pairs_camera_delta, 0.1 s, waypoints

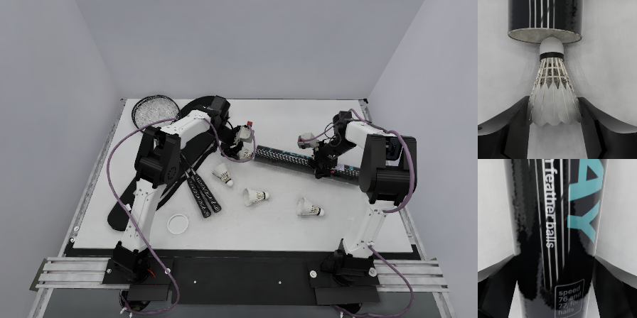R 302 36 975, -42 42 81, 25 -80 54, 68. L 4 -31 1017, 72 45 53, -23 87 -43, 50. Camera 854, -1 -57 -82

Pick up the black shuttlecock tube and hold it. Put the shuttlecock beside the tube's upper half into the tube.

R: position x=-3 y=+2 z=+1 rotation rx=-0.9 ry=+0.4 rz=+1.0 grip=-28 | L: position x=+4 y=-8 z=-8 rotation rx=+0.2 ry=-0.1 rz=-0.1 grip=-11
